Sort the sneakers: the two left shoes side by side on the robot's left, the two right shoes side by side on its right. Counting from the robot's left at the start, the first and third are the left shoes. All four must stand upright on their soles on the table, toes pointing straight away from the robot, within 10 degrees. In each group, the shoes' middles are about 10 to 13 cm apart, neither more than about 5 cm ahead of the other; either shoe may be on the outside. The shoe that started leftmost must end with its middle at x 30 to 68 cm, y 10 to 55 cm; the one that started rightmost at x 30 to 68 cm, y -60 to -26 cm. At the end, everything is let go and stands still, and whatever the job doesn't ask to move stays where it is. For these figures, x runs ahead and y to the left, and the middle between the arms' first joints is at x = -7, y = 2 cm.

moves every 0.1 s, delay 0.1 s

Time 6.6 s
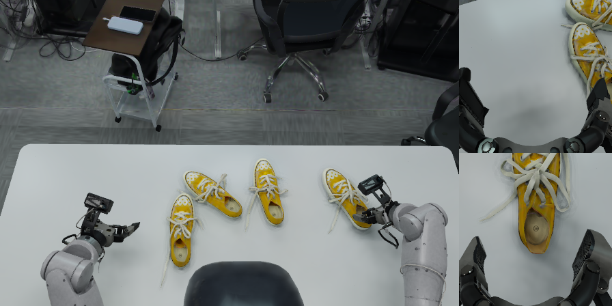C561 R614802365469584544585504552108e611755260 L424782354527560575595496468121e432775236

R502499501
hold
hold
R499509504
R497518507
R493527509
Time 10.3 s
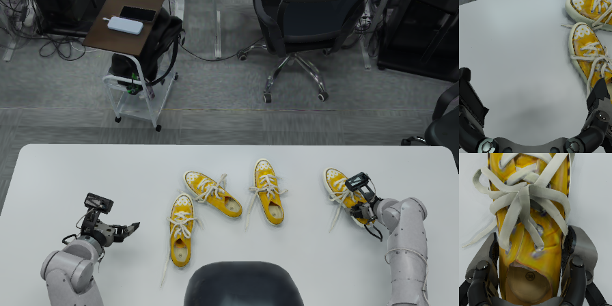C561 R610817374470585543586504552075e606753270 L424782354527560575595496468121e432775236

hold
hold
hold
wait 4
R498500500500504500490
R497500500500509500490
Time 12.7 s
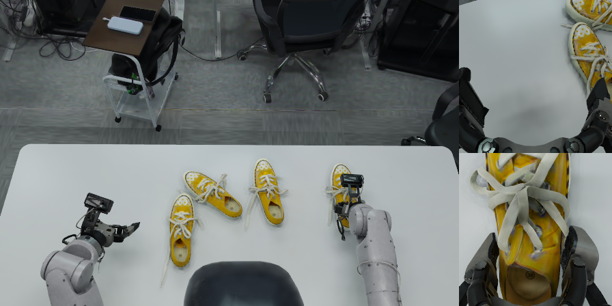C561 R603823375496585553600504500085e598763264 L424782354527560575595496468121e432775236

R499503498499500500506
R499504497
R499504497
R500503497
R500491495500500500500
R500479493502500500500
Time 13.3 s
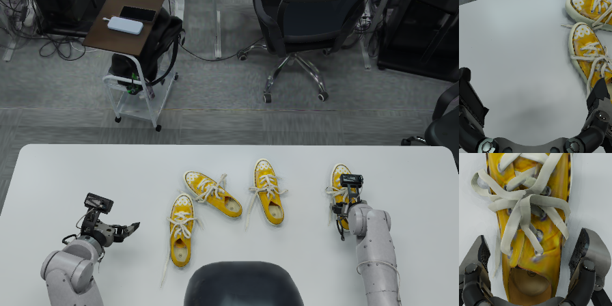C561 R603823374496585553600504500099e599763264 L424782354527560575595496468121e432775236

R500461492505499499500
R500452488505499499500
R490456490505497500500
R482465492504494500500e503503490
R472481493502491500500e497504495
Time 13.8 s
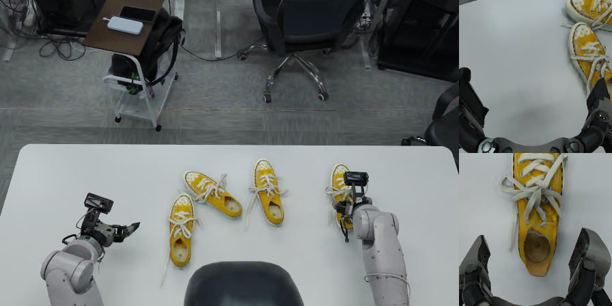C561 R600804370495581558600504504099e603763257 L424782354527560575595496468121e432775236

R467490497501491500500
R464498497500490500500
R463498499500490500500
R464498500500490500500
R464498500500490500500
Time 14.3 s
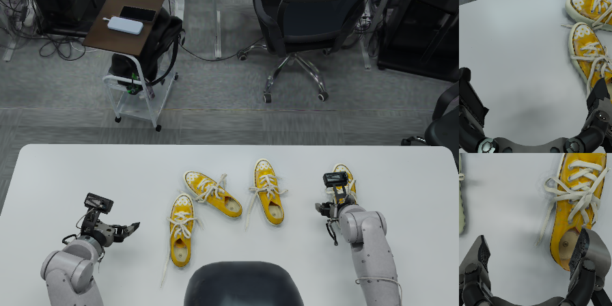C561 R583801369486581557598503520099e601765257 L424782354527560575595496468121e432775236

R464499500500490500500
R464499500500490500500
R464499500499490500500
R464499500499490500500
R464498500500490500500
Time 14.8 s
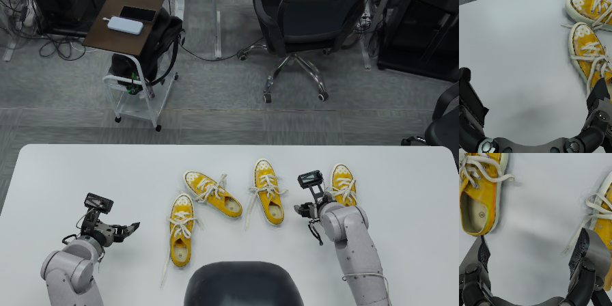C561 R566801369476582553593503537099e597765261 L424782354527560575595496468121e432775236

R464499499500490500500
R464499499500490500500
R464499500500490500500
R465499500500490500500
R465500500499490500500e491495514
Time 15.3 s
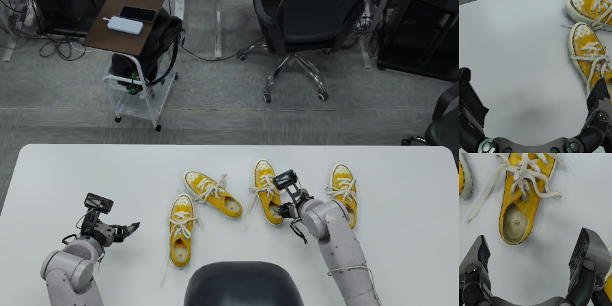C561 R548801370467582547585504553099e592765267 L424782354527560575595496468121e432775236

R464500500499491500500e491495514
R465498500500490499500
R464498500500490500500
R464498500500490500500
R463499500500490500500
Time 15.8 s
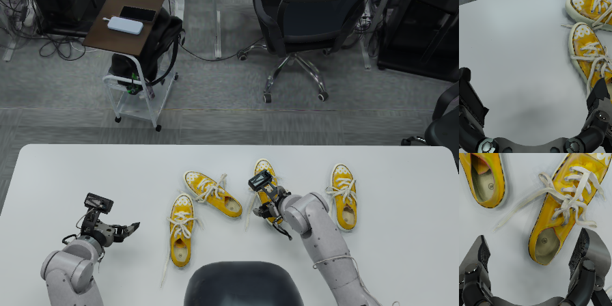C561 R531801370460583540574504567099e586763273 L424782354527560575595496468121e432775236

R464499500500491500500
R478498500500494500500
R481498500500495500500
R481499501500495500500
R479499500500494501500
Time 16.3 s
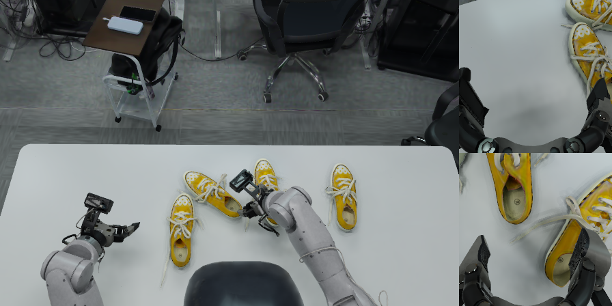C561 R518801370456583534565504576099e580762278 L424782354527560575595496468121e432775236

R485498500501496500500
R488499500500497500500
R489499500
R491499501500498500500
R492499500501497500500e500495505
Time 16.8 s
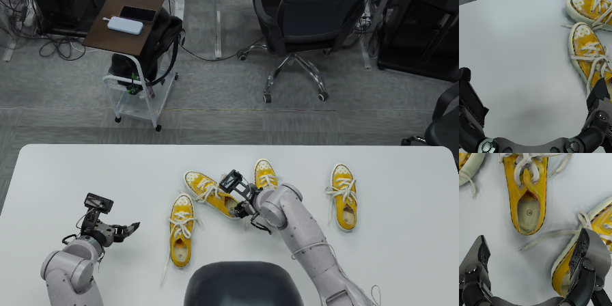C561 R511801370454583531561504579099e576761281 L424782354527560575595496468121e432775236

R493499501e501495505
R496499501500498500500
R495499501
R495499501
R496499500
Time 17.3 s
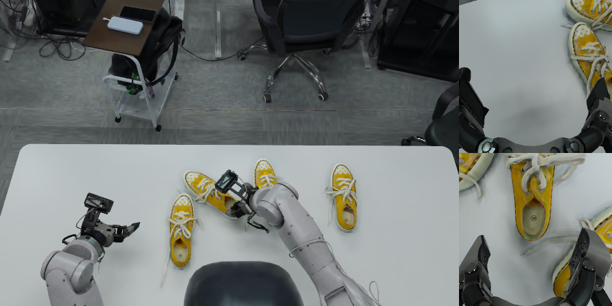C561 R508801371453583529558504581099e575759283 L424782354527560575595496468121e432775236

hold
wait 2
R496508503
R493518505500499500500
R491527505
R490530506
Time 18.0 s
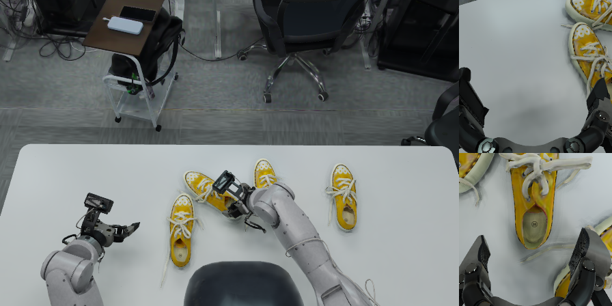C561 R506806372452583530557504582099e572759284 L424782354527560575595496468121e432775236

R489530506
R489530506
R490525506
R492520504
R494513503
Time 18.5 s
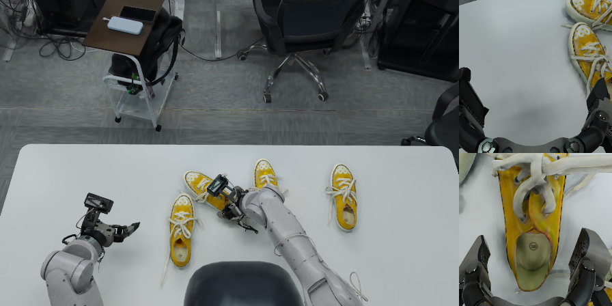C561 R501820376452583529557504582099e565757286 L424782354527560575595496468121e432775236

R496510502
R497506501
R498505501
R498502501501499500460
R499500500500499500460
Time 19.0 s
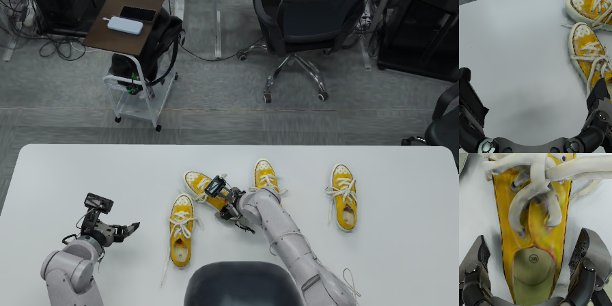C561 R500824377452583529557504582093e561756287 L424782354527560575595496468121e432775236

R500500500500500500460
R500500500500500500460
R500500500500500500460
R500500499500500500460
R500499499
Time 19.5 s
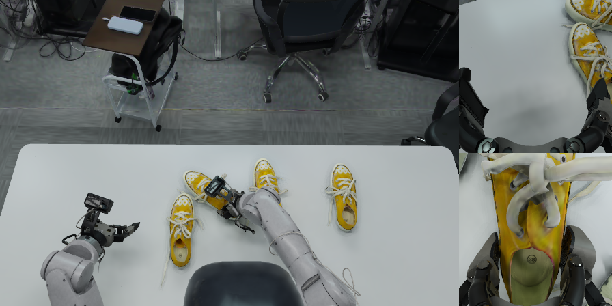C561 R500824377453583529557503582072e561755288 L424782354527560575595496468121e432775236

R499497500
R500494500
R500492500
R500488502
R500486502
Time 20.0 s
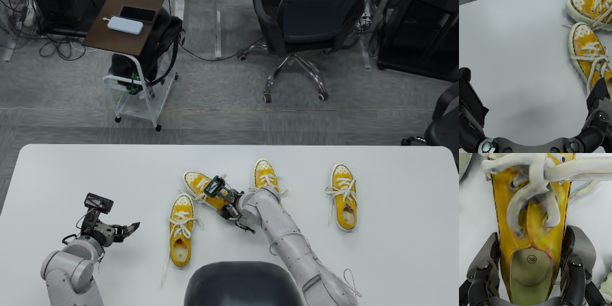C561 R500823376453583529556503583072e562756287 L424782354527560575595496468121e432775236

R499482502
R499480502
R499486502
R500493502
R501497501
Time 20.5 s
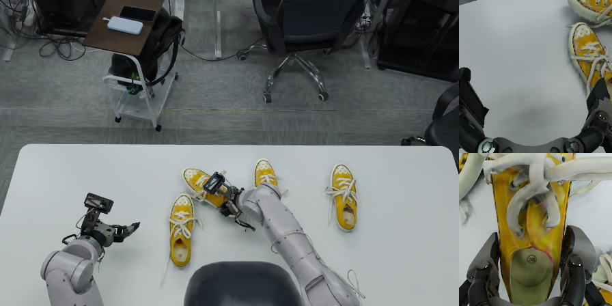C561 R499816376453583529556503583072e564756287 L424782354527560575595496468121e432775236

R500498501
R500498501
R500498501
hold
hold
hold
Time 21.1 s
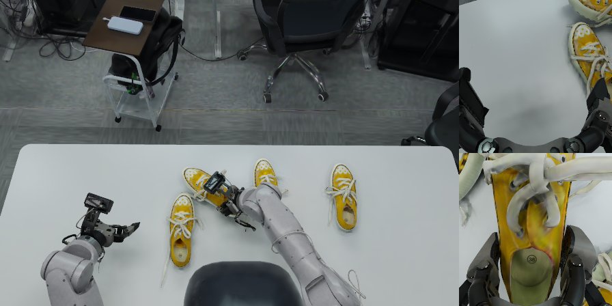C561 R500816377453583529557503582072e564756287 L424782354527560575595496468121e432775236

hold
R508490500501504501490
R516481500502508502490
R525474500503512503490
R531472498503514503490
R533475498503513503490
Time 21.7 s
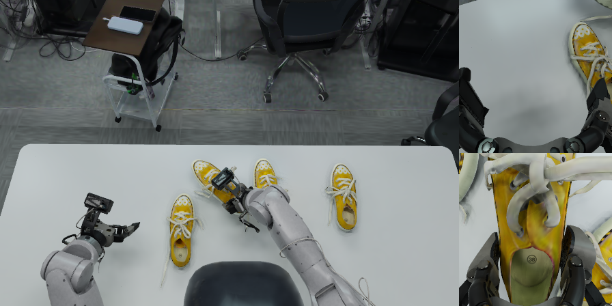C561 R507808376455581538567503574072e571760283 L424782354527560575595496468121e432775236

R532480498502512503490
R533486498502513502490
R534488498502513501490
R535492498502512501490
R536494498502512501490
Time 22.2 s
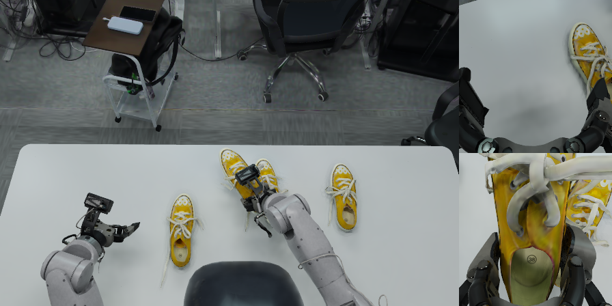C561 R523798375462577551583504556072e581764275 L424782354527560575595496468121e432775236

R537497498501512500490e510508483
R537499498501512500490e509508483
R536501498501512501490
R537502498501512500490
R537502498501512499490
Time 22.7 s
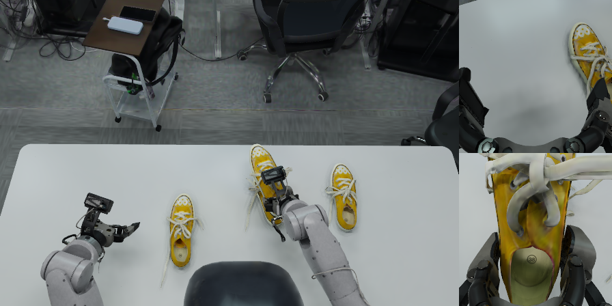C561 R541797373474576559593504536072e587767267 L424782354527560575595496468121e432775236

R536503498501512500490
R536506498501511500490
R536509499500511499490
R535514498498510499490
R533517498497508499490
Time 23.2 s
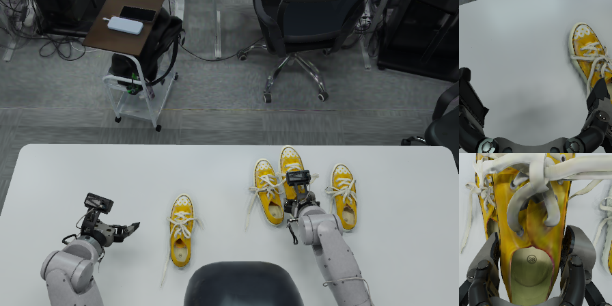C561 R558800371486576564599504517072e591769261 L424782354527560575595496468121e432775236

R529524499496507499490
R524528499495505499490
R520532498494504499490
R518533499494503499490e493503501
R513529499496502500490e492503500
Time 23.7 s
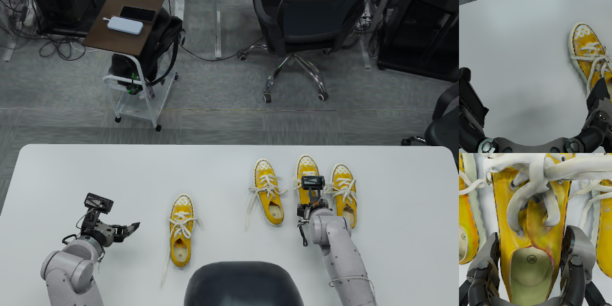C561 R571813370493581558600503507072e592769259 L424782354527560575595496468121e432775236

R507526500497502500490
R503520499
R500514500
R499508501
R499507500
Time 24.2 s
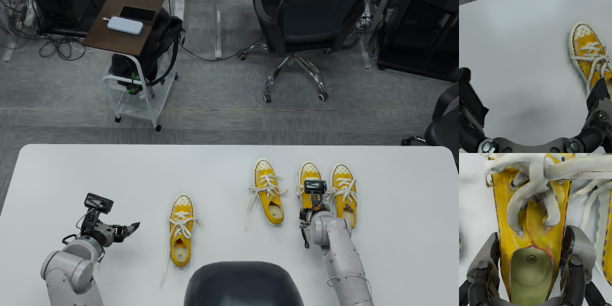C561 R574822370495583555600504504072e590770259 L424782354527560575595496468121e432775236

R499504500500499500515
R499502500500499500515
R500501500500500500513
R500502499
R500502499
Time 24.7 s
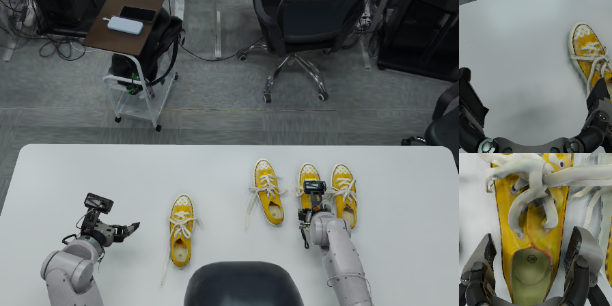C561 R574823370494583556600504505085e590770259 L424782354527560575595496468121e432775236

R500502499
hold
R500489496501500500500
R500476493
R500459491503500500500
R499449489505499500500
R489456493503496499500
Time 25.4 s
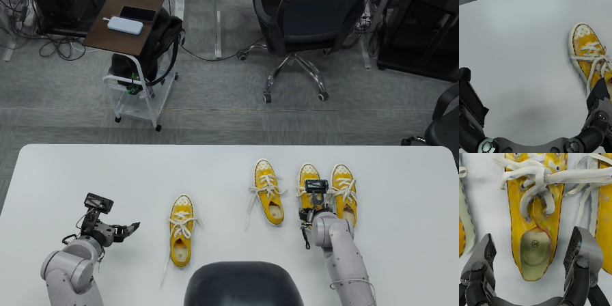C561 R572812367494581558600504505085e592770258 L424782354527560575595496468121e432775236

R480468498500495499500
R470482504497493500508
R465490508496492500508
R463497510496492499509
R464499510496492499505
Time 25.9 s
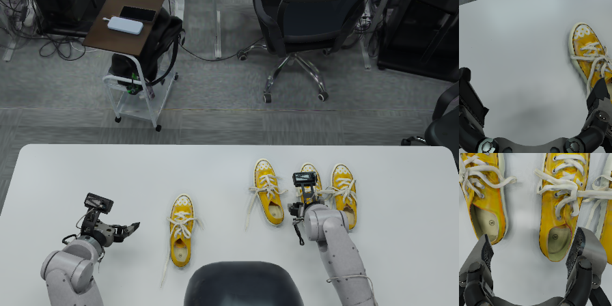C561 R561801368488583554599504515093e591768263 L424782354527560575595496468121e432775236

R477499506497495500500
R481499505497496500505
R481500505497496499500e496491516
R479500505497496499500e496491516
R487499505499496499500
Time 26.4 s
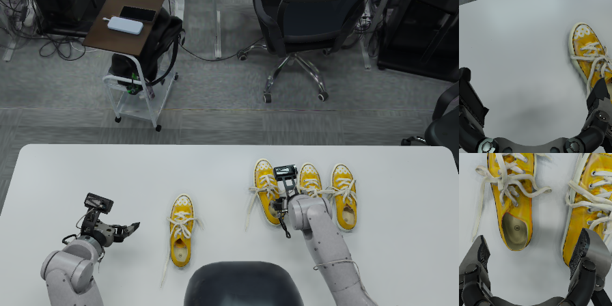C561 R548801371484586548597504524100e586765272 L424782354527560575595496468121e432775236

R490499504499497500500
R490500502498498500500
R490500502
R492500502499498499500e502493508
R493500501e505492508
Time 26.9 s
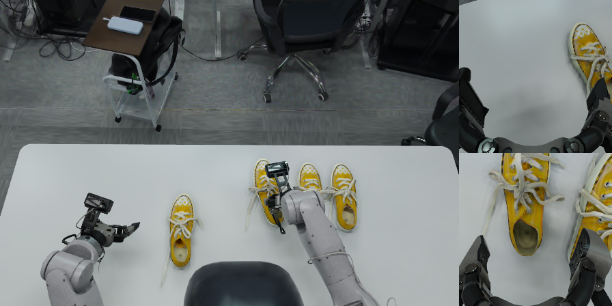C561 R543801373483587545596505528100e583763276 L424782354527560575595496468121e432775236

R497499503499499499500
R497500503499499500500
R495500502499498500500
R496500500
Re503497502
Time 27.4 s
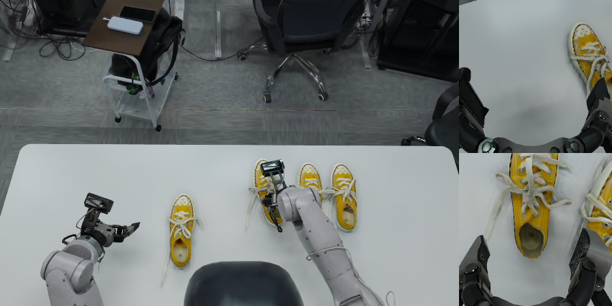C561 R541801374482588544595505530100e584760278 L424782354527560575595496468121e432775236

hold
R502500501
hold
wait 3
R499510504
R498520508
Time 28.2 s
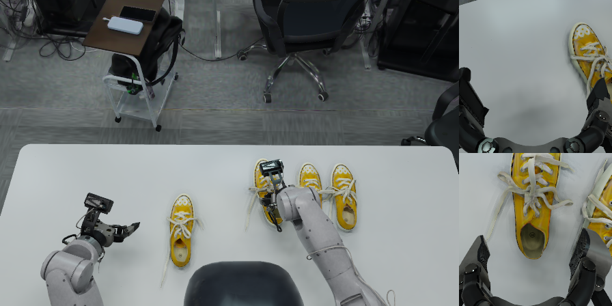C561 R541801375482588544595505531100e584760279 L424782354527560575595496468121e432775236

R496528509
R494530511
R494531511
R494531511
R495526509
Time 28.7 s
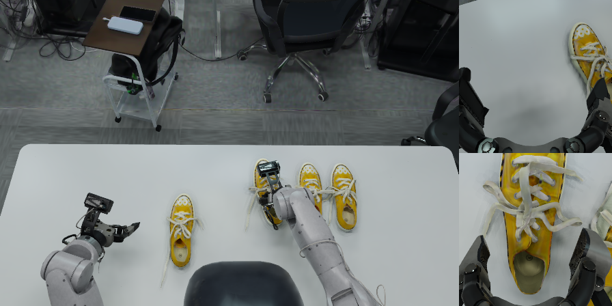C561 R540815381482588544595505531100e578760281 L424782354527560575595496468121e432775236

R495521507
R496514506
R496510504
R497506503
R497505502
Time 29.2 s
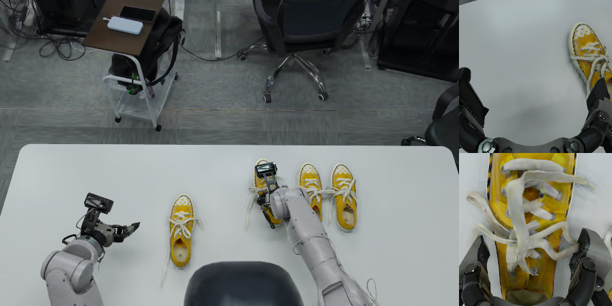C561 R539824384482588543595505530100e573759284 L424782354527560575595496468121e432775236

R498502501500500499460
R498500500500500499460
R498499500500499500460
R500500500500500500460
R500500500500500500460
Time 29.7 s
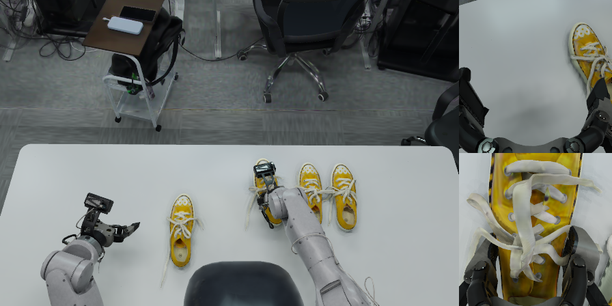C561 R538825384482588543595504531078e572758284 L424782354527560575595496468121e432775236

R499500500500500500460
R499499500
R500497500
R500495500
R499492500
R499489501
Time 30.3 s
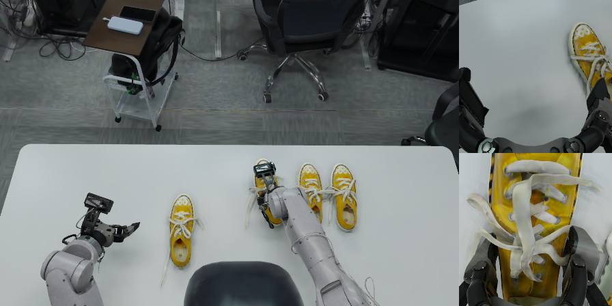C561 R538824384483589543595504531078e572758284 L424782354527560575595496468121e432775236

R499486501
R500482502
R500479503
R500485503
R499492503
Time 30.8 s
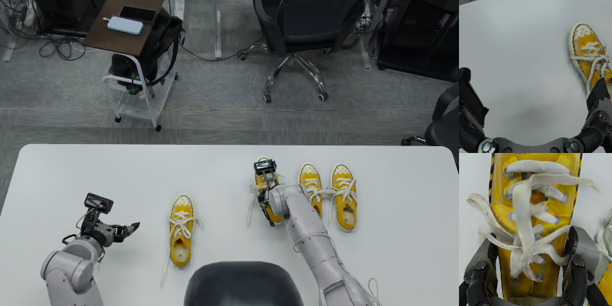C561 R538818384483589543595504531078e574758284 L424782354527560575595496468121e432775236

R500497502
R500498501
R500498501
R499497501
R499498501
hold
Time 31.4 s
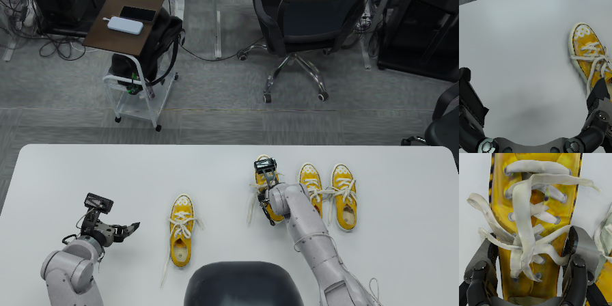C561 R538816384483589543595504531078e575758284 L424782354527560575595496468121e432775236

hold
hold
R492496494500501500490
R483493487500502500490
R475492480500502500490
R472493477500502500490
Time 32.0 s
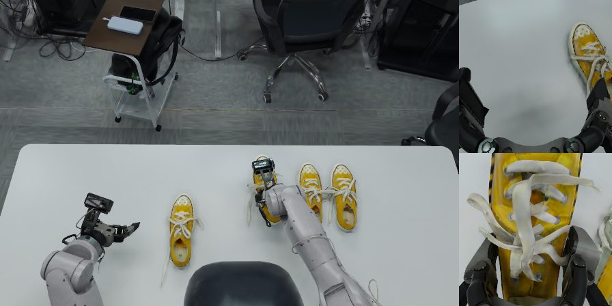C561 R534814381484588544596504527078e574759283 L424782354527560575595496468121e432775236

R470492477500502500490
R471491476500502500490
R470491476500502501490
R470491477500502501490
R471492477500502500490
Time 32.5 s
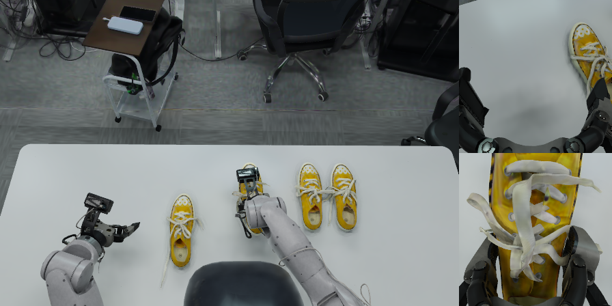C561 R521809371486588545598504522078e571762280 L424782354527560575595496468121e432775236

R470491476500502500490
R470491476500502500490
R470491477500502500490
R471491477500502500490
R471491476500502500490
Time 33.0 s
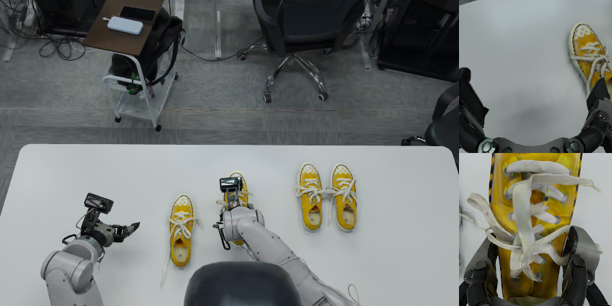C561 R508804360490589545599504516078e565764279 L424782354527560575595496468121e432775236

R470496477500502501490
R470500477501502501490
R476514480
R480526483499500500490e478514477
R491535490e478515473
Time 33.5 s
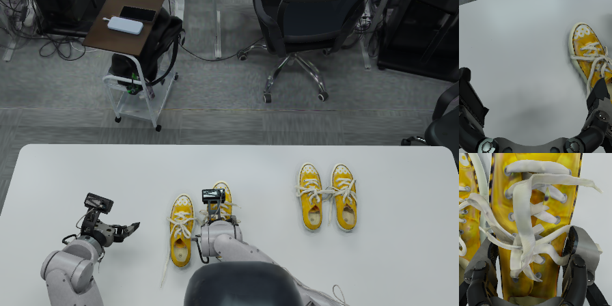C561 R495805351491588547599504512078e558765277 L424782354527560575595496468121e432775236

R493538491
R498534495
R499529496
R499520497e488505485
R499515497e488505486
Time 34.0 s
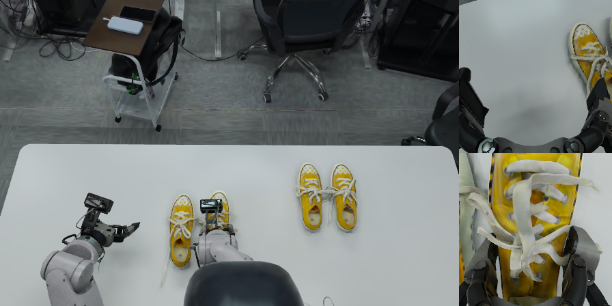C561 R493820350491588547599504511078e552770268 L424782354527560575595496468121e432775236

R497510496
R498507497
R498504499500500500515
R498502498500500500515
R499501498500500500513
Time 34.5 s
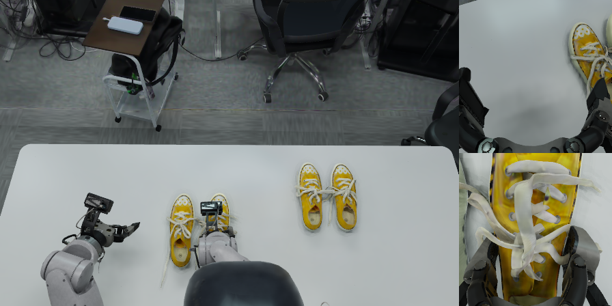C561 R493824350491588546599504511084e549771265 L424782354527560575595496468121e432775236

R499502498
R500503498
R500503498
R500502498
R500492496502500500500
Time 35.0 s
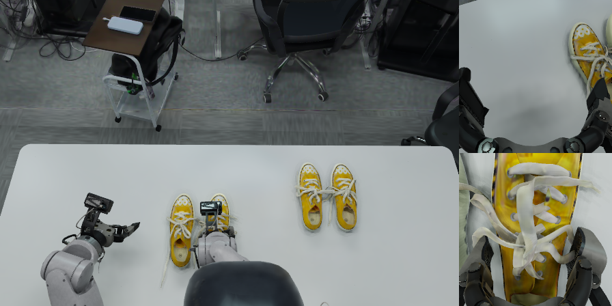C561 R493824350491588546599504511092e549771265 L424782354527560575595496468121e432775236

R500481495505500500500
R500467492508499501500e504508484
R501458489509499501500e503510479
R500454484509499502500
R500453484509497502500
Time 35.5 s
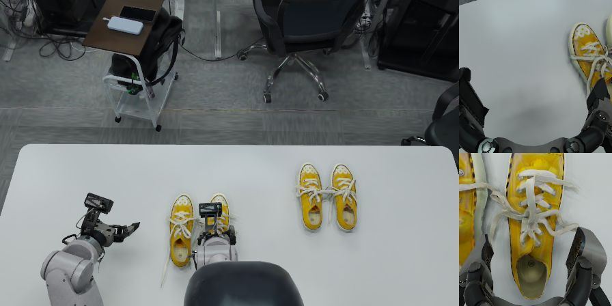C561 R493809346491582557599503512092e551774259 L424782354527560575595496468121e432775236

R501463484506492501500e503507480
R501473485502489501500e501507480
R501488486498492501500
R501493492499494500500
R502498495498495500500
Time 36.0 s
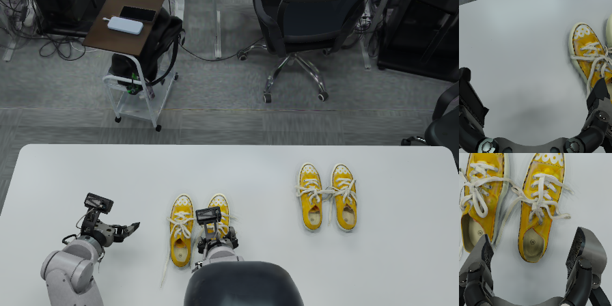C561 R493794339482578560597503525092e553776253 L424782354527560575595496468121e432775236

R501499497e498501494
Re496501494
hold
hold
hold
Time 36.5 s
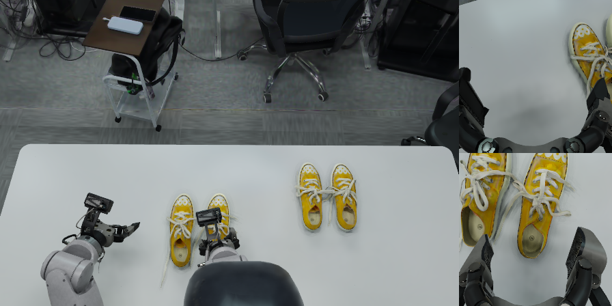C561 R493794338480579558596503528092e553777252 L424782354527560575595496468121e432775236

hold
hold
hold
hold
hold
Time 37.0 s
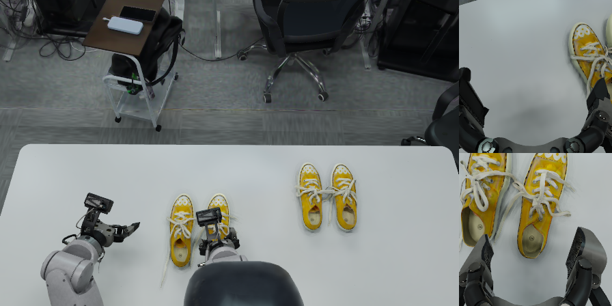C561 R493794338480579558596503528092e553777252 L424782354527560575595496468121e432775236

hold
hold
hold
hold
hold
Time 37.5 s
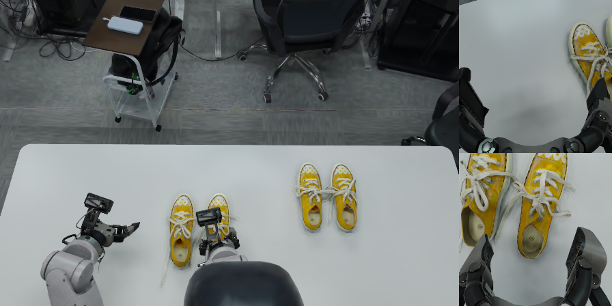C561 R493794338480579558596503528092e553777252 L424782354527560575595496468121e432775236

done
